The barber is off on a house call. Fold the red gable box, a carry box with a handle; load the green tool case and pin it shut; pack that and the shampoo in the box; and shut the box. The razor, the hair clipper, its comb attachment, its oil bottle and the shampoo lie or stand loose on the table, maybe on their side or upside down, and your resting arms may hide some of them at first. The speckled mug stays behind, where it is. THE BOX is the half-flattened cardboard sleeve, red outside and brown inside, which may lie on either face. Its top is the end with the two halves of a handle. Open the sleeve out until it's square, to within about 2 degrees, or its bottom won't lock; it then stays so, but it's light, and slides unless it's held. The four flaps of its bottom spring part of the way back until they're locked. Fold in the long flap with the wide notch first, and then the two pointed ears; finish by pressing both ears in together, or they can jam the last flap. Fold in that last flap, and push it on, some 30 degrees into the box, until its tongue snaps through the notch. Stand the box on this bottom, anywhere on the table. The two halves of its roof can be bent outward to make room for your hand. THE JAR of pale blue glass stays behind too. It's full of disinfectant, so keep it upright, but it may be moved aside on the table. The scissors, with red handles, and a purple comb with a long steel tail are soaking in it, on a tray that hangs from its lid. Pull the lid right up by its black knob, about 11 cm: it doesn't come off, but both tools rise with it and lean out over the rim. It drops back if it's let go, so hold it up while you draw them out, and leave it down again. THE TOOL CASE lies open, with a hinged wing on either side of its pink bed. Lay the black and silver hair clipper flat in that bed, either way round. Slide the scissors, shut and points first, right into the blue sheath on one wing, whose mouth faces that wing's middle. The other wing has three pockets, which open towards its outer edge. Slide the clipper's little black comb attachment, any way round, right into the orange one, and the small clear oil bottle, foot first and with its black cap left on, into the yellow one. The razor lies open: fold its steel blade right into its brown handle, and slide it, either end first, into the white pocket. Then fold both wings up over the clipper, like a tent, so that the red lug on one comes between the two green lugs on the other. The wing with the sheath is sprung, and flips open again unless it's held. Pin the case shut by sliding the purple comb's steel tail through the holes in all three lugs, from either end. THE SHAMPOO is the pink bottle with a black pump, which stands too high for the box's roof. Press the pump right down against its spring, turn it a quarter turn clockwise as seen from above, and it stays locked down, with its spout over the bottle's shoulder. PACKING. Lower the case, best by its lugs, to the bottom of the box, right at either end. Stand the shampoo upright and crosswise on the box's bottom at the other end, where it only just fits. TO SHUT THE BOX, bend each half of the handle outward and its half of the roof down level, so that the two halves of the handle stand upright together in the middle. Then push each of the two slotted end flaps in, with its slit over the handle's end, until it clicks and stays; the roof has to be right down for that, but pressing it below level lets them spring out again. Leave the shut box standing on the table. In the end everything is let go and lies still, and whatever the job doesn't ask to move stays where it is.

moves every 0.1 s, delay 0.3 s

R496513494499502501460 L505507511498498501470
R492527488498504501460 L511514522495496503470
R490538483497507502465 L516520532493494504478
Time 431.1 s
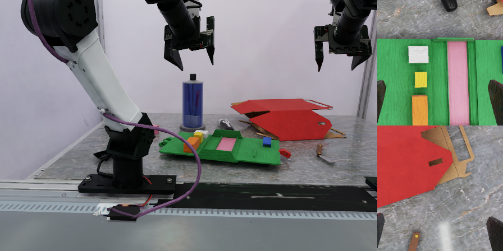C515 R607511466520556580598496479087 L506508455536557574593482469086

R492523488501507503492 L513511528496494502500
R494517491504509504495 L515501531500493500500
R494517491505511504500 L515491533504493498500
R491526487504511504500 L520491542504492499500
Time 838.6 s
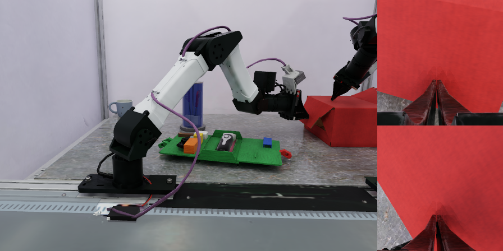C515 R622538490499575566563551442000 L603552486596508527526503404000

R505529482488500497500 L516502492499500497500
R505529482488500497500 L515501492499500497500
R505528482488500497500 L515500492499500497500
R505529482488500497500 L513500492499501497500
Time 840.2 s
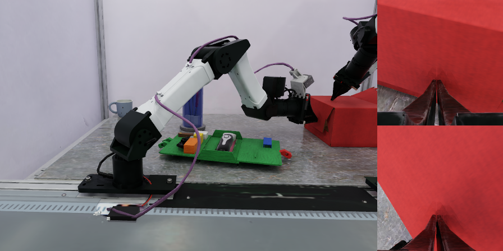C515 R622538491499575566563551442000 L610555485596505529529501404000

R505529482488500497500 L500499499
R505529482488500497500
R505528482489500497500
R505529482488500497500
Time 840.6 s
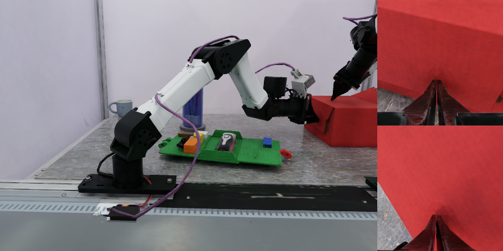C515 R622538491499575566563551442000 L611555485596505529529501404000

R505529482488500497500
R505529482488500497500
R505529482488500497500
R505528482489500497500
R505529482488500497500
R505530480488500497500 L500500500
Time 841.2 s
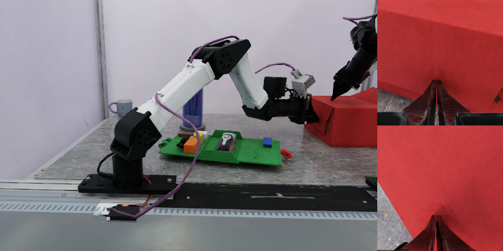C515 R622538491499575566563551442000 L611555484596505528528501404000

R505531479487500497500 L501500499
R505532477486500497500 L502500499
R505534475486500497500 L503500498
R505535474485500497500 L504500497
R505535472485500497500 L504500497
R505535473485500497500 L504500497
R506535473485500497500 L504500497
R505535473485500497500 L504500497
R505535473485500497500 L503500498
R505535473485500497500
R505535473485500497500 L500500503
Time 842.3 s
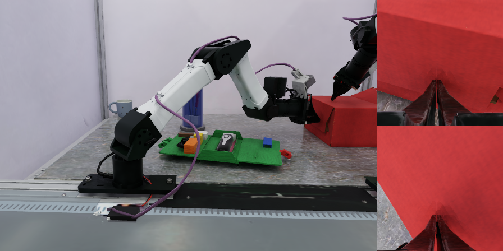C515 R622538491499575566563551442000 L611554483596504527527501404000

R505535473485500497500 L500500503
R505535473485500497500 L500500502
R505535473485500497500 L499500502
R505535473485500497500 L499501502
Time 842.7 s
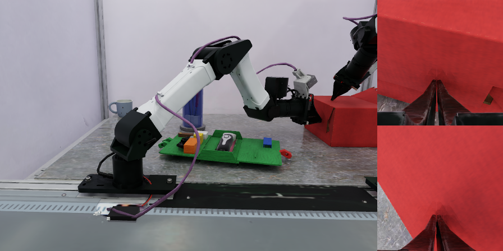C515 R623538491499575566564551442000 L612554483596504527527501404000

R505535473485500497500 L499501502
R505535473485500497500
R504537470484500497500
R504539468483500497500 L500500501
R504540465482500497500 L500500500
R504542463482500497500
R503543461481500497500 L499501500
R503545458480500497500 L499501499
R503545458479500497500
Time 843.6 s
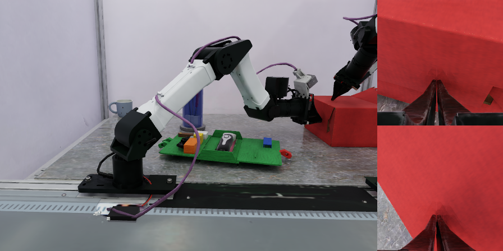C515 R623538491499575566564551442000 L612554483596504527527501404000

R503545458479500497500
R503545459479500497500
R503545459479500497500
R503545459479500497500
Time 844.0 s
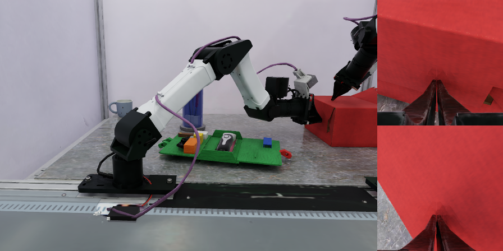C515 R623538491499575566564552443000 L612554483596504527527501404000

R503545459479500497500
R503545459478500497500
R503545459478500497500
R503545459478500497500
R503545459479500497500
R503545458479500497500 L498501498
R503545457478500497500 L498501498
R503545457478500497500 L497500497
R503545457478500497500 L497497498
R503545456478500497500 L497494499
R503545455478500497500 L497491499502500498500
R503545455478500497500 L498489500502500497500
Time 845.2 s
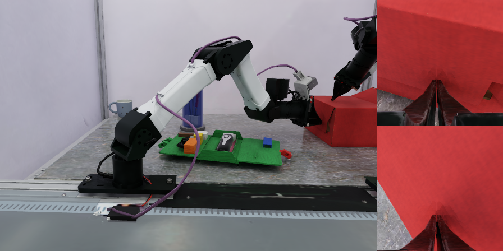C515 R623538490500574567564552443000 L612557482596507528528500404000

R503545456478500497500 L499487501502500497500
R503545457478500497500 L500485502502500497500
R503545457478500497500 L500484503503500497500
R503545457478500497500 L500485503503500497500
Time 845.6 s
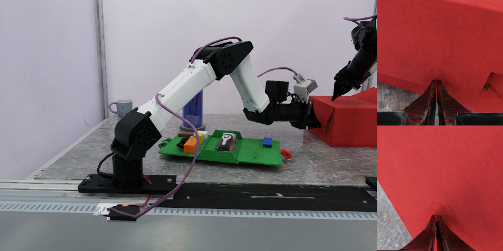C515 R623538490500575567564552443000 L611559481596507528528500404000

R503545457478500497500 L500485503503500497500
R503545457478500497500 L500485503502500497500
R503545457478500497500 L500486503502500497500
R503545457478500497500 L500486503502500497500
R503545457478500497500 L500487502502500498500
R503545457478500497500 L500489502
R503545457478500497500 L499493502
R503545457478500497500 L499499502
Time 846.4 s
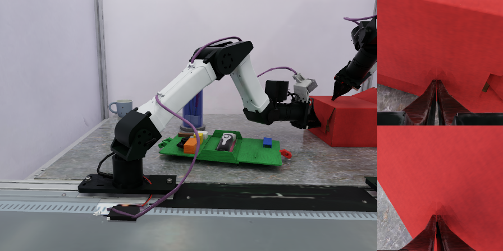C515 R623538490500575567564552443000 L611557481596506528528500404000

R503545457478500497500 L499504501
R503545457478500497500 L499505501
R503545457478500497500 L499505501
R503545457478500497500 L499505501
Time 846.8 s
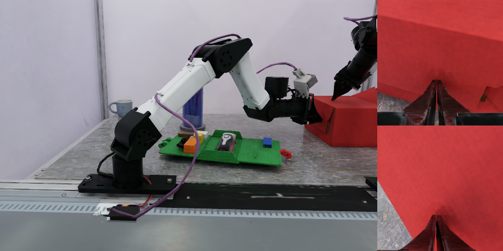C515 R623538490500575567564552443000 L611554481596504528528501404000

R503545457478500497500 L499505501
R503545457478500497500 L499505501
R503545457478500497500 L499505500
R503545457478500497500 L500505500
R503545457478500497500 L500504500
R503545457478500497500 L500504500
R503545457478500497500 L500504500
R503545457478500497500 L500504500
R503545457478500497500 L500504500
R503545457478500497500 L500504500
R503545457478500497500 L500504500
R503545456478500497500 L500504500
R503545456478500497500 L500504500
R503545455478500497500 L500503500
R503545455478500497500 L502503500
R502545456478500497500 L505503500
R502545456478500497500 L507503500500498500500
R502545456478500497500 L510503501
R501545456478500497500 L512503500
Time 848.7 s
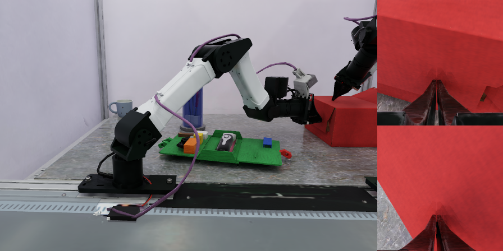C515 R623538490500574567564552443000 L611554481596504527527501404000

R501545456478500497500 L514503500
R501545456478500497500 L515503498
R501545457478500498500 L517504497
R500545457478500498500 L517503496500498500500
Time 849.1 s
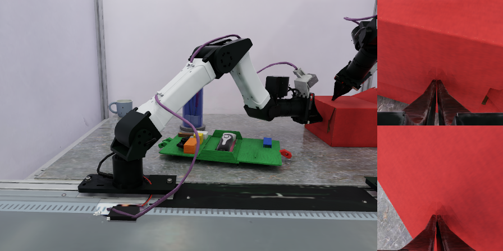C515 R623538490500574567564552443000 L612553482596504527527501404000

R498545458478500499500 L518503495
R497545458478499499500 L518503494
R496545458478499500500 L519503494500498500500
R495545458478499501500 L519502493
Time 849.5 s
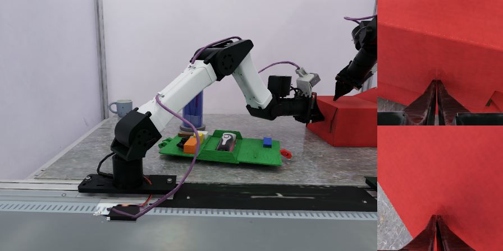C515 R624538489503574567564550442000 L615553483596504528528501404000

R494545458478498501500 L519501492
R493545458478498501500 L519500491
R492545459478498502500 L520499491
R492545459478497502500 L518500491
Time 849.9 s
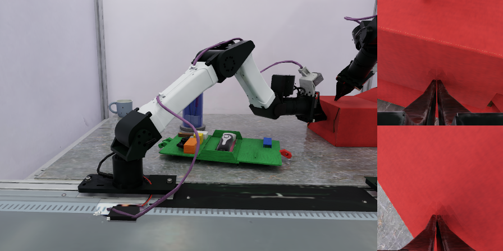C515 R625538489505574567564549441000 L617552483595504530530501404000

R491545459477497503500 L516501490
R490545459477497503500 L513502489
R490545459477497503500 L513502489
R490545459477497503500 L513502489
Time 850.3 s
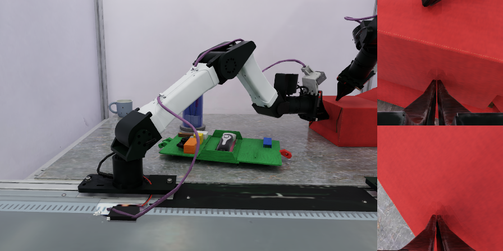C515 R626538489507574567564549440000 L618552484595505531531501405000

R490545459477497503500 L513502489
R490545459477497503500 L513502489
R490545459477497503500 L513502489
R490545459477497503500 L513502489
R490545459477497503500 L513502489
R490545459477497503500 L513502489
R490545459477497503500 L513502489
R490545459477497503500 L509502490
R490545459477497503500 L505502492
R490545459477497503500 L502502494500502499500
R490545459477497503500 L498502495
R490546458477497503500 L495502497500503499500
R490547458476497503500 L491503498500503499500
R490548457475497503500 L490505499500504500500
R490549456475497503500 L492506500500504500500
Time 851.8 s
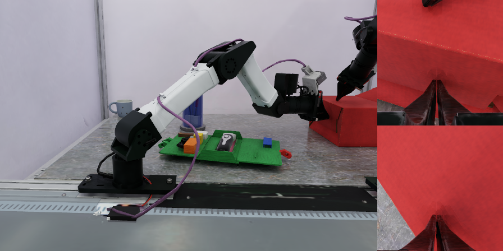C515 R626538489507574567564549440000 L618552484595505530530501405000

R490550456474497503500 L495505500501504499500
R490551455474497503500 L496506501501504499500
R490551455473497503500 L497508502501503500500
R490552455473497503500 L500511502
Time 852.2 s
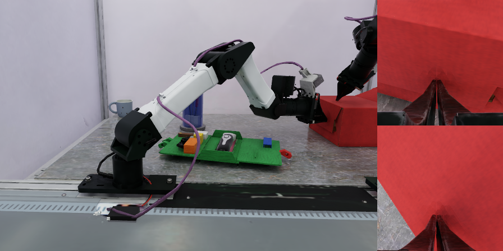C515 R626538489507574567564549440000 L617554483596506526526500403000

R490553454472497503500 L502513503
R490553454472497503500 L503515503
R490553454472497503500 L503514503
R490553454473497503500 L502513502
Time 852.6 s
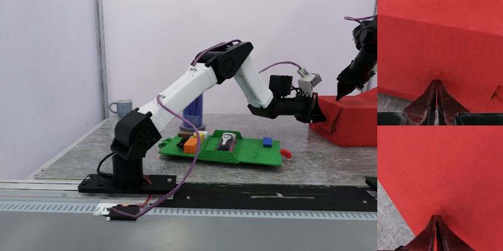C515 R626538489507574567564548440000 L616554484597505523523501403000

R490553453473497503500 L502511502
R489553453473497503500 L502509502
R489553453473497503500 L502508502
R490553453473497503500 L502508502
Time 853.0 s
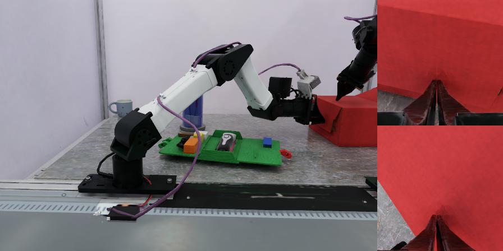C515 R626538489507574567564548440000 L616556485597506524524500403000

R489553454473497503500 L501507502
R489553454473497503500 L500506501
R489553453473497503500 L500503500
R489553453473497503500
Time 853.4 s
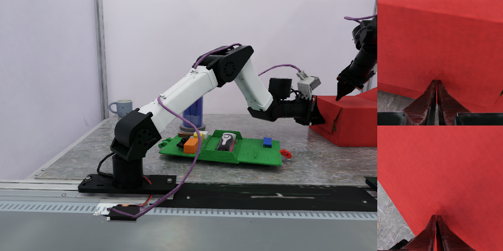C515 R626538489507574567564548440000 L616557485597505524524501403000

R489553453473497503500
R489553453473497503500
R489553452473497503500
R489553452473497503500
R489553452473497503500
R490553451473497503500
R489553451473497503500
R489553451473497503500
R489553451473497503500
R489553451473497503500
R489553451473497503500
R489553451473497503500
R489553451473497503500
R490553451473497503500
R489553451473497503500
R489553451473497503500
R489553451473497503500
R489553451473497503500
R489553451473497503500
R500500500500500500500
hold
R499501499
R499502497
R499505495497500500500
R499509493495500500500
R499511490494500500500
R499514488492500500500
R498517486491500500500
R498520485490500500500
R498523482488500499500
R498525480487500499500
R498525480487500499500
R498525480487500499500
R498525480487500499500 L503500500
R498525480487500499500 L505500500
R498525480487500499500 L508499499
R498525480487500499500 L510499499
R498525480487500499500 L512498498
R498525480487500499500 L513498498
R498525480487500499500 L513498498
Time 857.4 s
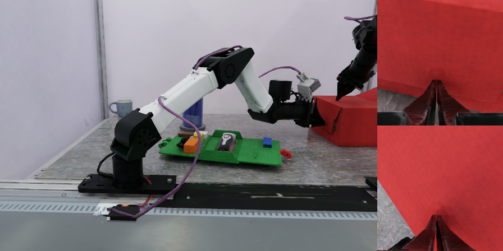C515 R626538489507574567564548440000 L617558485597505524524501403000

R498525480487500500500 L514498497
R497525480487499500500 L514498496
R496525481487499500500 L515498495
R496525480487499500500 L515497495
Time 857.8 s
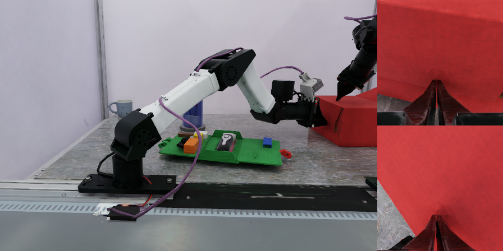C515 R626538489508574566564548439000 L619558485597505524524501403000

R495525481487499501500 L516497494
R494525481488498501500 L516497493
R494525481488498502500 L516498493
R493525481488498502500 L516498492
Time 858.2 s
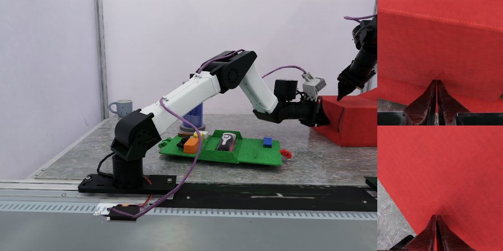C515 R627538489509575566564547438000 L621557486597505525525502403000

R493525481488498502500 L517497491
R493525480488498502500 L517497490
R492525480488498502500 L517497490
R492525480488497502500 L515498490
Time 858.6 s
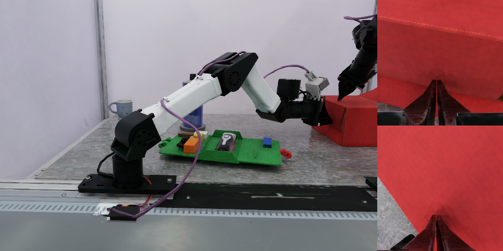C515 R628538489510575566564546438000 L624556486596505526526502403000

R492525480488497502500 L512498490
R492525480488497502500 L510499490
R492525480488497503500 L510499489
R492525480488497503500 L510499489
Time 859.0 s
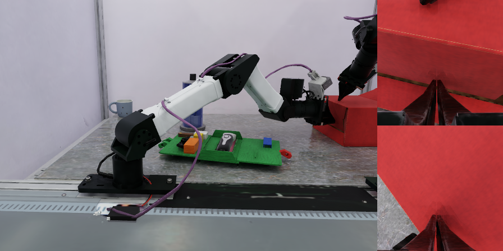C515 R628538489511575566564546438000 L625556486596505527527502404000

R492525480488497503500 L510499489
R492525480488497502500 L510499489
R491525480488497502500 L510499489499503500500
R492525480488497503500 L509499489499503500500
R492525480488497503500 L510499489499503500500
R491525480488497503500 L509499490
R491525480488497503500 L509499490500503500500
R491525480488497503500 L508499490500503500500
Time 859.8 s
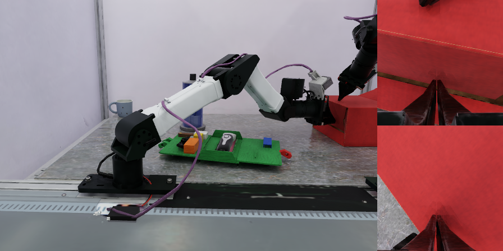C515 R628538489511575566564546438000 L626556486596505527527502404000

R491525480488497503500 L508499490500503500500
R491527478487497503500 L508499490
R492529475486497502500 L508499490500503500500
R492531473485497502500 L508499488500503500500
R492533471484497502500 L508499486500503500500
R492535468483497502500 L508499485499503500500
R492536466482497502500 L508499483499503500500
R492538464481497502500 L507499482500503500500
R492540462480497502500 L507500480499504500500
